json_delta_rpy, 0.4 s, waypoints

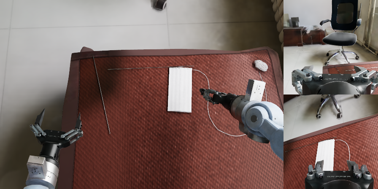R 624 -247 99, 60 31 -73, -3 -91 -41, 61. L 534 213 200, 95 -14 -28, -15 -99 -2, 103. Camera 109 -5 1267, 40 -1 -92, -4 -100 0

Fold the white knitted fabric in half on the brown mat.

{"done": true}
